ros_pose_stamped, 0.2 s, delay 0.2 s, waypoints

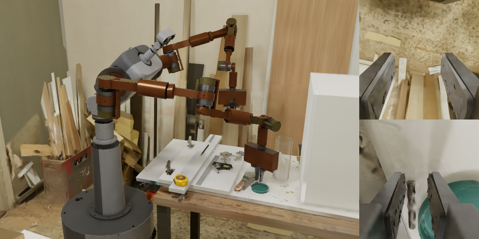R 881 -174 24, 0 -1 -100, 85 -52 0, 13. L 660 313 142, 0 0 -100, -98 -20 0, 29. Base. Camera 997 -1765 877, -28 90 -34, 95 30 0
right_pose: {position: {x: 0.8809, y: -0.1739, z: 0.0240}, orientation: {x: 0.872, y: 0.490, z: -0.001, w: 0.004}}
right_gripper: {position: 0.0133}
left_pose: {position: {x: 0.6601, y: 0.3134, z: 0.1423}, orientation: {x: 0.775, y: -0.632, z: -0.001, w: 0.002}}
left_gripper: {position: 0.0286}
base: {forward: 0.0000, left: 0.0000, turn_left: 0.000}

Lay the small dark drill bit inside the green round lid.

right_pose: {position: {x: 0.8831, y: -0.1700, z: 0.0250}, orientation: {x: 0.872, y: 0.490, z: -0.003, w: 0.002}}
right_gripper: {position: 0.0132}
left_pose: {position: {x: 0.6597, y: 0.3133, z: 0.1415}, orientation: {x: 0.773, y: -0.635, z: -0.001, w: 0.000}}
left_gripper: {position: 0.0282}
